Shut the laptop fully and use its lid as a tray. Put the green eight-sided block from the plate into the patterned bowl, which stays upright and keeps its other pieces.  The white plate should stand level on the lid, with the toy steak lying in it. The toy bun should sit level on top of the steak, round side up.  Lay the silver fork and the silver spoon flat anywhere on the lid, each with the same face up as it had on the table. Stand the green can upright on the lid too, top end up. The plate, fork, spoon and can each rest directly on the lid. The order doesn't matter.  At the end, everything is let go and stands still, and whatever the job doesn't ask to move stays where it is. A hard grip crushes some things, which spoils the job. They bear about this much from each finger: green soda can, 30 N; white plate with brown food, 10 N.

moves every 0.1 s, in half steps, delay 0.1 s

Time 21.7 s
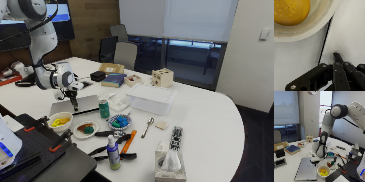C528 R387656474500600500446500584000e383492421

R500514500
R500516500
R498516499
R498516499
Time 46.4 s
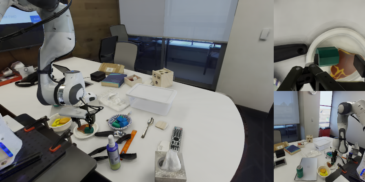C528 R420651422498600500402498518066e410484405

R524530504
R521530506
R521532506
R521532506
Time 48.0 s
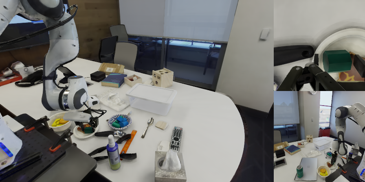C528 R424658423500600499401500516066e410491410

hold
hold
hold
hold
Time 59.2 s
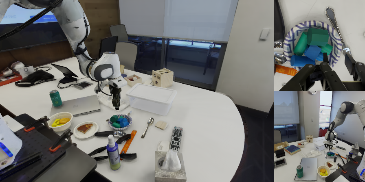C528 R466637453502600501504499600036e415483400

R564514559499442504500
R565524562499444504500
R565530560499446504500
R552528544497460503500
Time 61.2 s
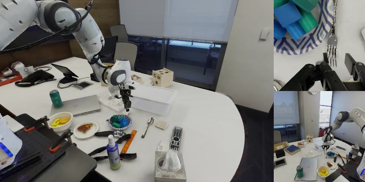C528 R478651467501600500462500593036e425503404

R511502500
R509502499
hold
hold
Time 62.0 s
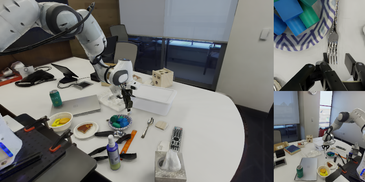C528 R480651467499600500461500592036e426505403

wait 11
R499504497
R499510497
R498516499
R498520499
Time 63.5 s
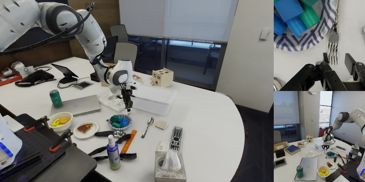C528 R480652467499600500461500592036e426505403

R499524502
R503526503
R506524506
R507524509
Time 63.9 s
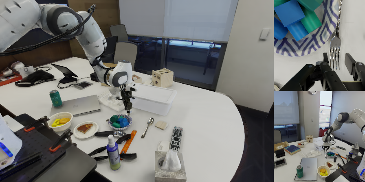C528 R479654465499600498460501592036e426506404

R510524512
R512526515
R512528515506500496500
R513528516506500496500
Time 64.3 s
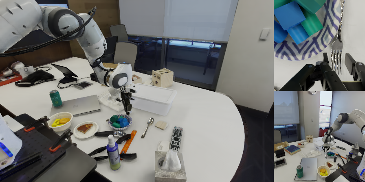C528 R478657465498600498460501592036e427508404

R513528516506500496500
R513526516504500495500
R513526516504500495500
R513526516504500495500
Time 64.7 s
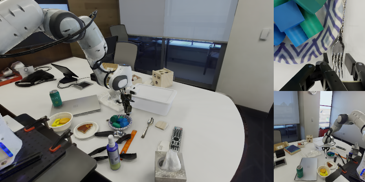C528 R478659464498600498460501592036e427510404

R513522516506500496500
R513518516506500496500
R513512516505500498500
R513510516
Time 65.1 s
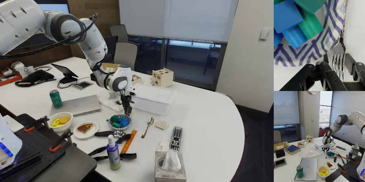C528 R478661465499600498460501592036e427512405

R513508516
R512508513
R509508512
R505506508
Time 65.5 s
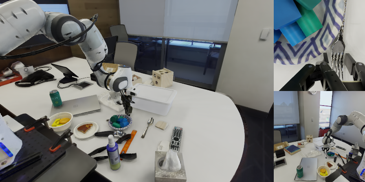C528 R479662466499600499460501592036e427513405

R502504505
hold
hold
hold
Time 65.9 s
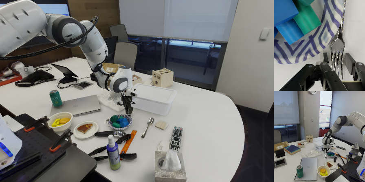C528 R480663466500600500460500592036e427514405

hold
hold
hold
hold
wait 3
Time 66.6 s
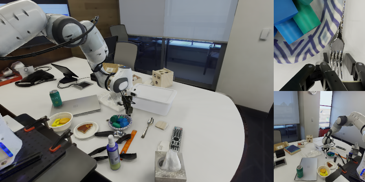C528 R480663467500600500460500592036e428514405

hold
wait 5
R499498497500500500464
R499498497500500500464
R499498497500500500466
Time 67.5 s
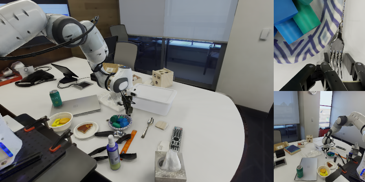C528 R480663467500600500460500592029e428514405

R499498497500500500476
R499498497500500500479
R499498497500500500479
R499498497500500500479
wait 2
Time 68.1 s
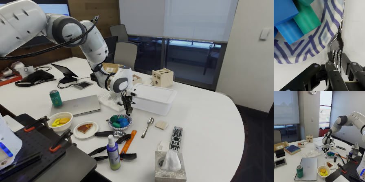C528 R480663467500600500460500592021e428514405

hold
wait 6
R502492511
R502482524
R502450524
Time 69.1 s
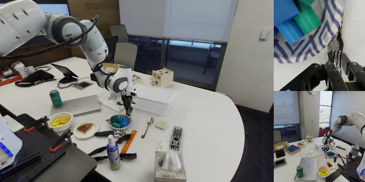C528 R480662467500600500460499592021e427513405

R503422522
R481394512
R457376501495502502490
R424402493493504502490
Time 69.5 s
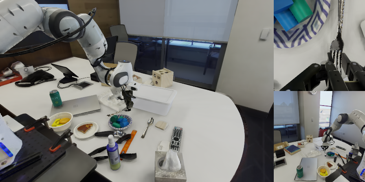C528 R481652471501600503459498591021e426507404

R398434488492506504490
R383466487492506504490
R411488487495506502490
R419494489496506499490
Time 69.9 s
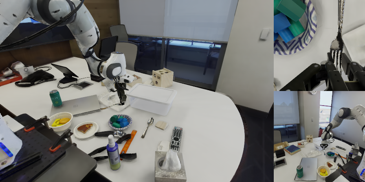C528 R468642471500600501459499591021e421495404

R422496493498508499490
R415496494499508497490
R435494498499508497490
R430492498499508497490
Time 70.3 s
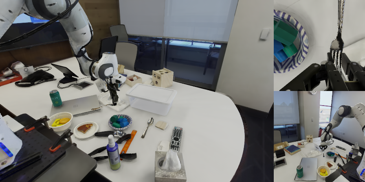C528 R456642471499600501459499591021e416491405

R428490499497508497490
R419492500497508497490
R438492501499508496490
R435492502499508496490
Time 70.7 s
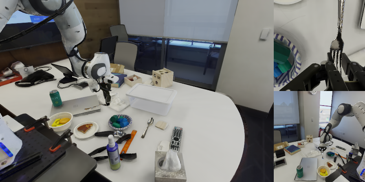C528 R444642471498600500460499592021e411487407

R432492501499508496490
R422492499499508497490
R440492501499508497490
R437492503499508497490
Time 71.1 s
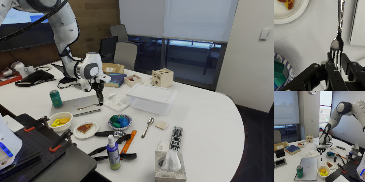C528 R432642471499600500461499592021e406485408

R435492504499508496490
R422494504499510496490
R439494503499508497490
R434494506499508497490
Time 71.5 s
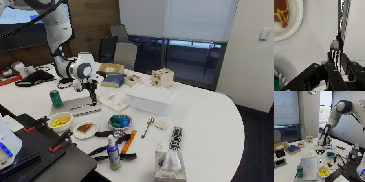C528 R421642471499600500461500592021e400483410

R434492506501510498490
R425494507501510496490
R442494507501510496490
R436496506499510497490
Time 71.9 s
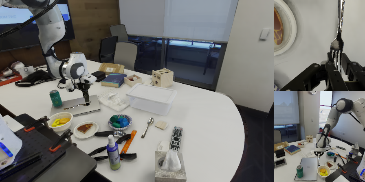C528 R409641471499600500461500592021e394481411

R431496509499510497490
R422498510501510498490
R442498508501510496490
R443514509501510496490
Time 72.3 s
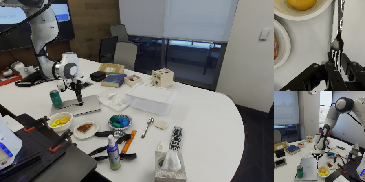C528 R398641471499600500462500593021e388480413

R446530508501510496490
R445542510501510498490
R460540511501508498490
R476550513501508498490
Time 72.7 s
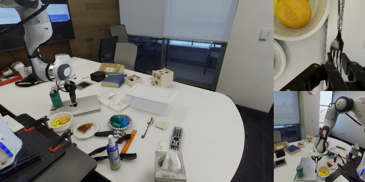C528 R388643471499600500463500593021e382481415

R490554516501508498490
R499556519501508496490
R502556524501508496490
R501552526501508496490
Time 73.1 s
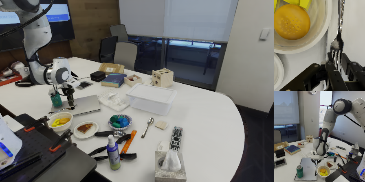C528 R385648469499600500463500593021e381485417

R501540526501508496490
R503536527501508496490
R507534526501508496490
R507534526501508496490
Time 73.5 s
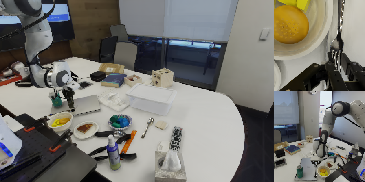C528 R384652469499600500463500593021e380488419

R508536524501508496490
R506538524501508496490
R506532524501508496490
R506526524501506496490
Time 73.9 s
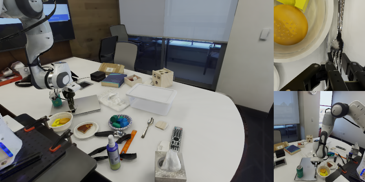C528 R384655469499600500464500593021e380490421

R506522524501506496490
R508518524501506496490
R508518524501506496490
R507518522501506496490
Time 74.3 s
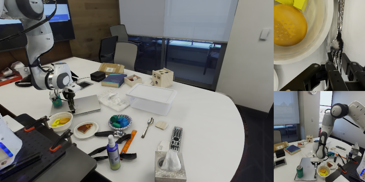C528 R384656470499600500464500593021e380491421

R506516519501506498490
R502514513
R502508507
hold
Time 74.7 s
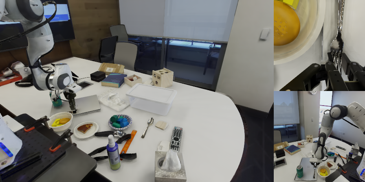C528 R385658472500600501466499594021e379493422

hold
R501496496
R499496496
R498496495
R498496495
R499496496
R499496496
R499496496
R499496496
R499496496
R499496496
R499496496
R499496496
R499496497
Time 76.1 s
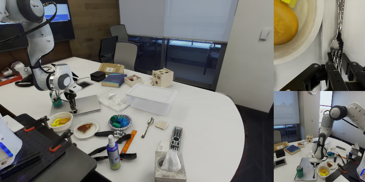C528 R385658473500600500467500594021e379494423

R499496497
hold
R498498499500500500514
R498498499500500500509
R497500501500500500509
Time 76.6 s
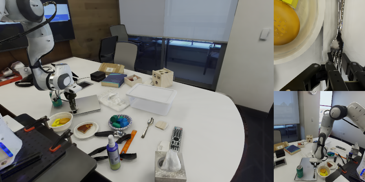C528 R385658472500600500467500594024e379494423

hold
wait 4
R504466499
R507432498
R536400490500494500500
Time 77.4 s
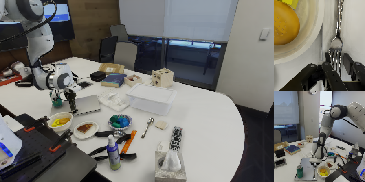C528 R385657473500600500467500594030e379492422

R564378476500488500500
R587398466500484500500
R599428457500480500500
R597458455500478500500
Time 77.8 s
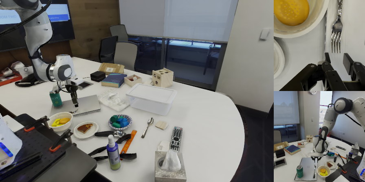C528 R393643471500600500464500593030e382482415

R569482463500482500500
R565494468500482500500
R567498473500480500500
R577496475500478500500
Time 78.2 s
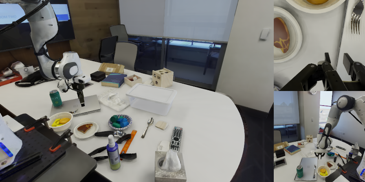C528 R406639465500600500458500591030e390477410

R566496482502482501500
R573496480502482501500
R576496479502480501500
R585496478501478498500
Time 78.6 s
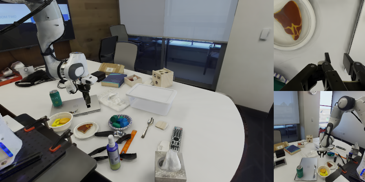C528 R416639461499600500452500588030e397477407

R570496483501482498500
R574496484501482498500
R578496486501480498500
R588498485500478500500
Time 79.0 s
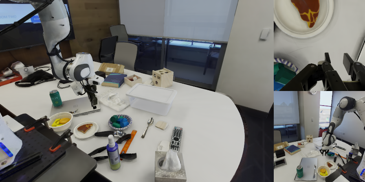C528 R427638457500600500446500584030e403477403

R574498491500480500500
R581500489503480499500
R583502488503480499500
R591504484501478498500
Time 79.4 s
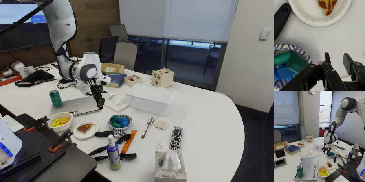C528 R438637453500600500440500580030e409477399

R576506489500482500500
R580508491500482500500
R584510492500480500500
R593514489501478498500
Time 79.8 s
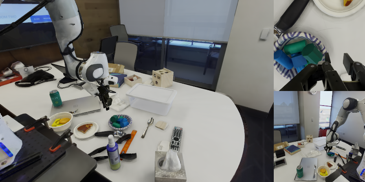C528 R449636449499600499435500576030e414477395

R579516493503482499500
R583518490503482499500
R585518488502480501500
R596516488500478500500
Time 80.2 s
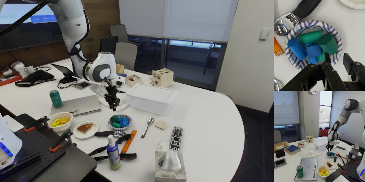C528 R460636445500600500430500571030e419478391

R581516493501482498500
R586516493501482498500
R588518492501480498500
R596518488501478498500
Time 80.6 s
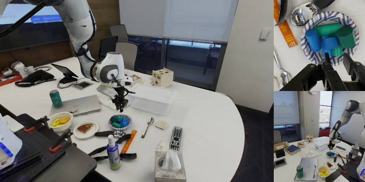C528 R471635441499600499425500566030e424480387

R584518492503482499500
R587518489503482499500
R590520488501480498500
R601520486501478498500
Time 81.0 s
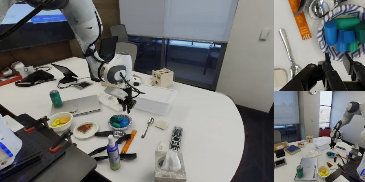C528 R482635438499600500421500561030e428483384

R584520492501482498500
R586530491501482498500
R589540490501482498500
R598548487501480498500
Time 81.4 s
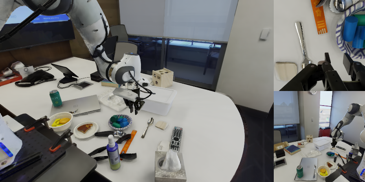C528 R493635434499600500416500555030e433487380

R582546492501484498500
R577564494501486498500
R569580498501486498500
R565590498501486498500
